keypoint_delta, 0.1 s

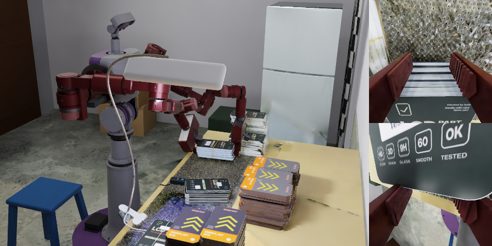R 60 814 1882, 33 82 46, -23 55 -81, 44. L 253 811 1833, -3 100 1, -28 1 -96, 45. Camera 865, 0 34 94, 100 0 0

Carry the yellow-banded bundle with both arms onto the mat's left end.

R501505499503497503500502495 L498505500500500506497500497
